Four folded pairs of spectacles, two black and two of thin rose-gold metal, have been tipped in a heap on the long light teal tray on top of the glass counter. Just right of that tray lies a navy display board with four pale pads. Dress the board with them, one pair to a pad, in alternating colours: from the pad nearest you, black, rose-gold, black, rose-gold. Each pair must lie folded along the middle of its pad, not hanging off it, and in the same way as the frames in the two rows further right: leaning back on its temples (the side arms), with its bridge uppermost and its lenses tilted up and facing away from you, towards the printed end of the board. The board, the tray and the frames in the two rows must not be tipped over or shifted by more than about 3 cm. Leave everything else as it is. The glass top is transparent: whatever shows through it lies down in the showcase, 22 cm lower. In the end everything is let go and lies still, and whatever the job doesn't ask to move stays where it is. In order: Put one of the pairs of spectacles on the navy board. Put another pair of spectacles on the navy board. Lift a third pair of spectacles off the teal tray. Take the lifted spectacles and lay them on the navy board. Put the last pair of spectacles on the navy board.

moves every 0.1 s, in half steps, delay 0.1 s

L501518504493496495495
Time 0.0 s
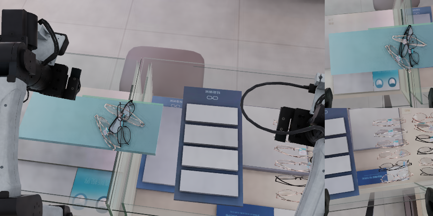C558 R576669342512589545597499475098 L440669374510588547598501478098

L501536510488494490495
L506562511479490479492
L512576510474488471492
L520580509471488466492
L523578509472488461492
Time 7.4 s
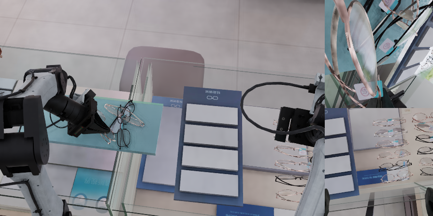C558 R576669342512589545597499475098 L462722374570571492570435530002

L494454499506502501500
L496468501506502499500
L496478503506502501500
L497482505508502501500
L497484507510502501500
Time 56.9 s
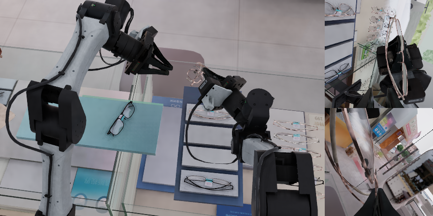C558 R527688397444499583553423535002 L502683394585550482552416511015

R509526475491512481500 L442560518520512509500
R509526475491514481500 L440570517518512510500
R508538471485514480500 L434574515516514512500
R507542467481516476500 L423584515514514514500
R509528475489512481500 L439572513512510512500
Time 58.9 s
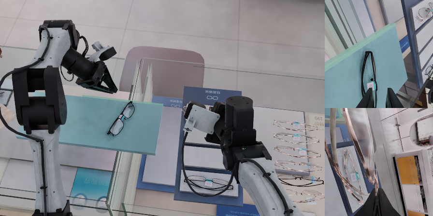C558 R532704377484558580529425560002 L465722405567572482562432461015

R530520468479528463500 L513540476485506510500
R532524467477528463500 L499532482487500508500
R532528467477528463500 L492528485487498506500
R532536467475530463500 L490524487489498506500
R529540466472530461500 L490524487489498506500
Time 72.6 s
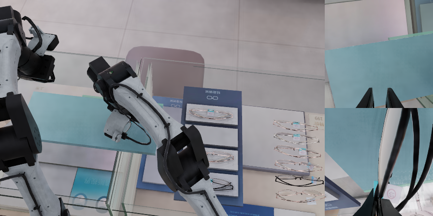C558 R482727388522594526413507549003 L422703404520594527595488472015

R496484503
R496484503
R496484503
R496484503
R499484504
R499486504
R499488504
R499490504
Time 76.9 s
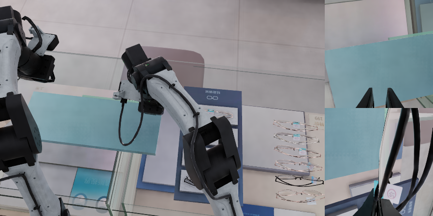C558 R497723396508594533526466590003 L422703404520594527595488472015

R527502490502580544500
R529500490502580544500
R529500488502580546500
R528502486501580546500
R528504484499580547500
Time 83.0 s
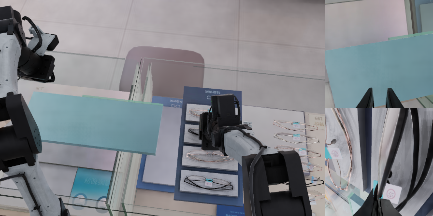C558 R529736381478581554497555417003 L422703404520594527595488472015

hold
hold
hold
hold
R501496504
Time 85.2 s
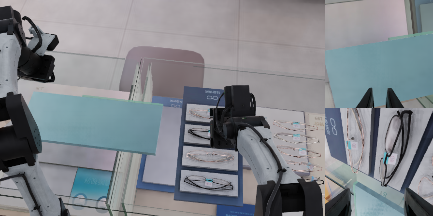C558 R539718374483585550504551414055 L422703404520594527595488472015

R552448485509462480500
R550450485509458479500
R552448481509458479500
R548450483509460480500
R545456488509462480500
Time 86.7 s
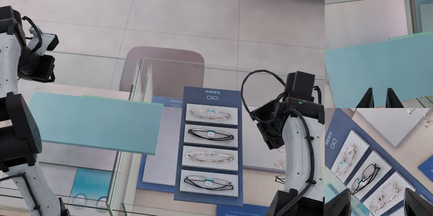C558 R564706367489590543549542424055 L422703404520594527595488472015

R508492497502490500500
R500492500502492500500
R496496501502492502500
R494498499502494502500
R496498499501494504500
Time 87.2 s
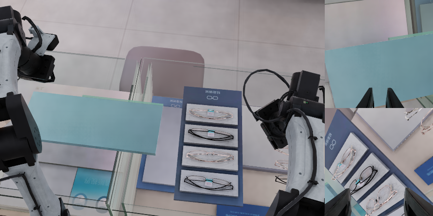C558 R565706366489590543552541425055 L422703404520594527595488472015

R496498499501494504500
R496498501
R496496503
hold
hold
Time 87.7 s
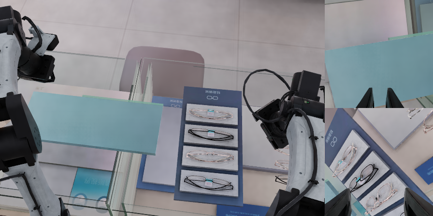C558 R565705366487589543553543427055 L422703404520594527595488472015

hold
hold
hold
hold
hold
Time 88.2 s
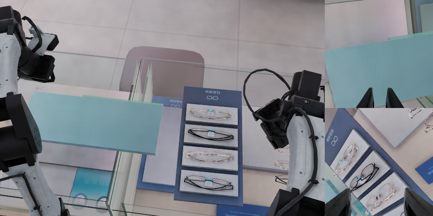C558 R565705366487589543553543427055 L422703404520594527595488472015

hold
hold
hold
hold
hold
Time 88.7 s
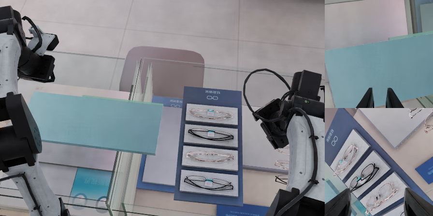C558 R565705366487589543553543427055 L422703404520594527595488472015

hold
hold
hold
hold
hold
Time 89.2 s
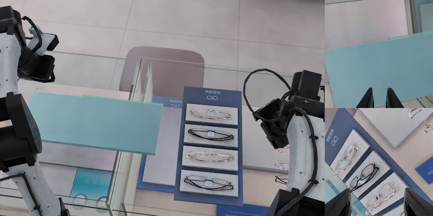C558 R565705366487589543553543427055 L422703404520594527595488472015

done
